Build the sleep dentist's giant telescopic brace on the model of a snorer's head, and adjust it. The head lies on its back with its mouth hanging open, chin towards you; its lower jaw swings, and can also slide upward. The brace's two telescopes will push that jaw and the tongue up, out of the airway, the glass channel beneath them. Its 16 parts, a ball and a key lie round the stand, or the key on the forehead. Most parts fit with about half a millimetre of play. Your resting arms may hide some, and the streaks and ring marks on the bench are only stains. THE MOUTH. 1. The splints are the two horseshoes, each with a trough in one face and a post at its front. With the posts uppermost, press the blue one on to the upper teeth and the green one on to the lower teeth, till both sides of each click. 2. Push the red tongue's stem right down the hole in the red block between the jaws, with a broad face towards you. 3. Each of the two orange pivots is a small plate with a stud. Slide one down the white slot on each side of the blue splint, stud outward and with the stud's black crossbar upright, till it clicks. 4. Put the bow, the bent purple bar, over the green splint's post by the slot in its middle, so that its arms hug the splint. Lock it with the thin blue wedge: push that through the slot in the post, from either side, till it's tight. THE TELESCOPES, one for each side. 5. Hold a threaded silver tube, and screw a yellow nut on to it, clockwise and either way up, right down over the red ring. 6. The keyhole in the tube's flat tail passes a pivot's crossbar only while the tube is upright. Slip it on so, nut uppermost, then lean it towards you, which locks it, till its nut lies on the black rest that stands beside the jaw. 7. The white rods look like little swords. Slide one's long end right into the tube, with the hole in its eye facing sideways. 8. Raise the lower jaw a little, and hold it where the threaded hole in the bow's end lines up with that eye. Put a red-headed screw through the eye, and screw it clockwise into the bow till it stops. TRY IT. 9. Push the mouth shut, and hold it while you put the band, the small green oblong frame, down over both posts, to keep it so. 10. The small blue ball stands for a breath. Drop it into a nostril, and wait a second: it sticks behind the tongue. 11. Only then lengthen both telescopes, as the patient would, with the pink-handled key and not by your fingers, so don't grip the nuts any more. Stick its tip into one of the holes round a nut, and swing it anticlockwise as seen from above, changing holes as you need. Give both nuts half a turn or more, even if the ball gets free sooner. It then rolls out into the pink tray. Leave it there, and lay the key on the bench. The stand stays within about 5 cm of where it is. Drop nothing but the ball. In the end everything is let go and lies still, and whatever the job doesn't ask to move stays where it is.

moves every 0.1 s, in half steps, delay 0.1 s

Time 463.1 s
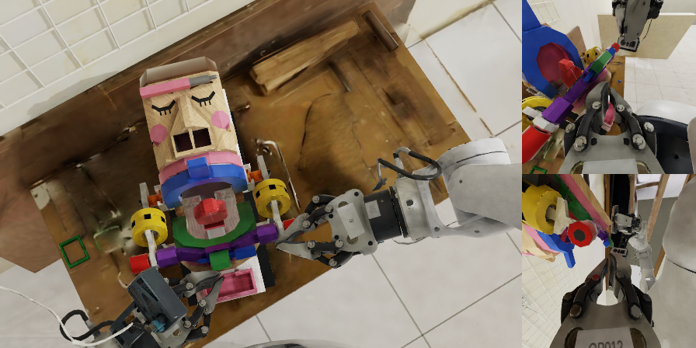C575 R503710284406525476524499403000e618643273 L489726278574518565566500425000e406666186

L493504482
L493500480
L495498481
L497498481
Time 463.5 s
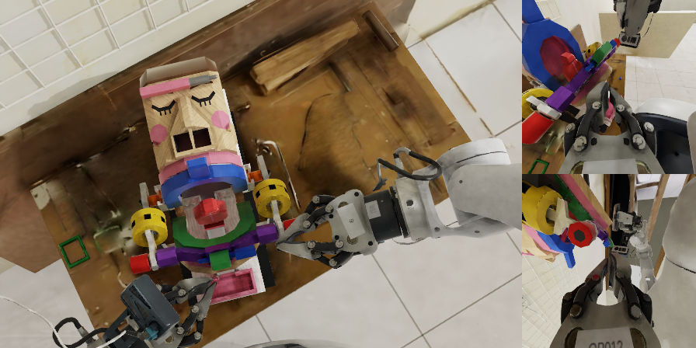C575 R503711284406525476524499403000e618643273 L486727276574518565566500425000e405665185

L497498483
L497498483
L500498488
L506500491
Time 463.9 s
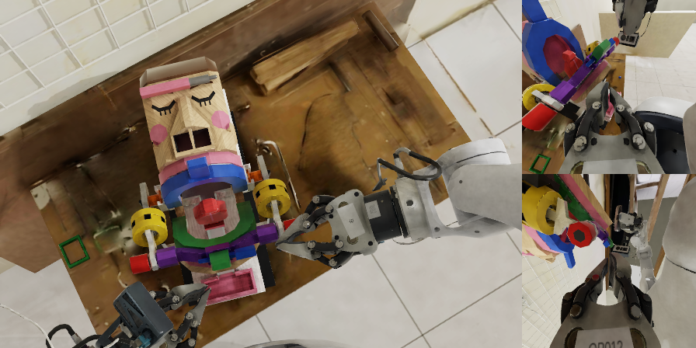C575 R503711284406525476524499403000e618643273 L485726274574518565566500425000e404664184

L507500493
L507500493
L507500493
L507500493
L507500493
L505500493
L505500495
L505500497
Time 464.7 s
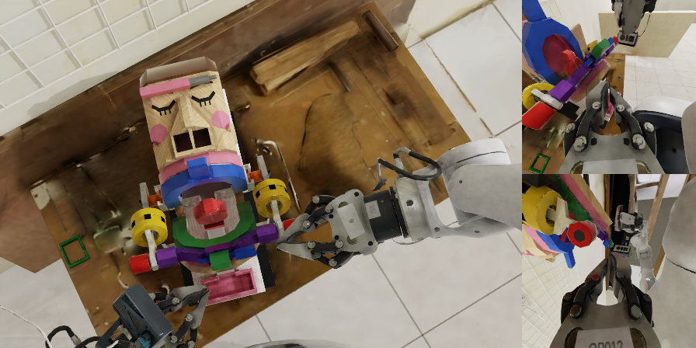C575 R503711284406525476524499403000e618643273 L485726274574518565566500425000e404664183

L503498496
L503498496
L503500496
hold
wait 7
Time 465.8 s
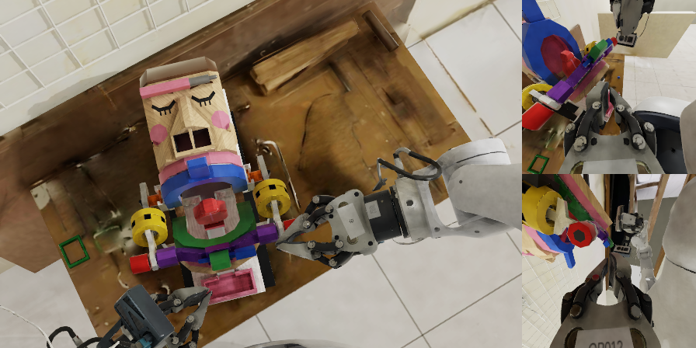C575 R503711284406525476524499403000e618643273 L485726273574518565566500425000e404664183

R526486501492502497500 L481512494494502509540
R553472500487504495500 L459522488487504518540
R557468500487504495500 L455520492489504518540
R555466498485504495500 L453514500490504519528
R559462499483506495500 L451518501488504520515
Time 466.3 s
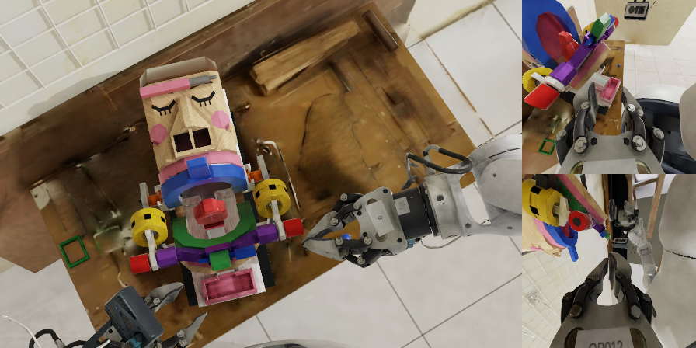C575 R513706283407527476522490403000e624639268 L479731270573531560563501423046e400660183

R553468502487506495500 L453516503490502519506
R553468500486504497500 L454516506490504519500
R560464497484504497500 L450520507486504520500
R555468500487506495500 L453516514489502518500
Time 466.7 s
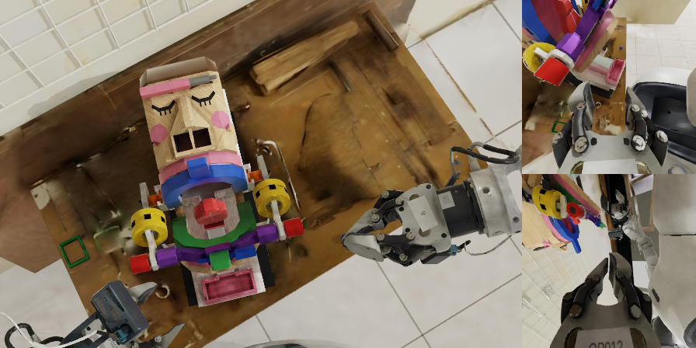C575 R524700283407527476518478404000e631634260 L470736269570547554561502421056e396655184

R526480501494502499500 L448520517490504521500
R506490501 L439526519485506524500
R500494500 L452518520490502519500
R500496500 L453516526492502519500
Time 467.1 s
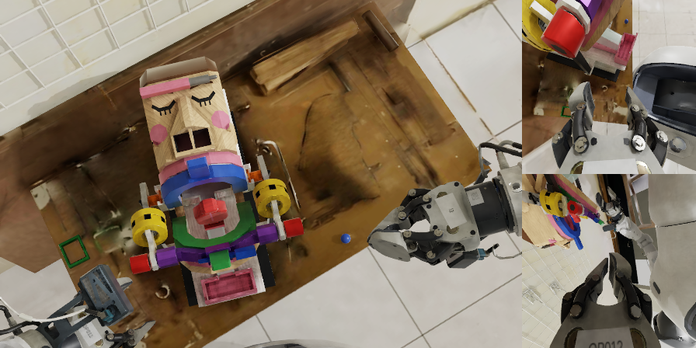C575 R529697283407527477516474405000e634632254 L460742271563562546557502418056e394653187

R500496500 L447528525488504522500
R500496500 L455520526491502517500
R500496500 L460520529491502517500
R500496500 L452530530486504522500
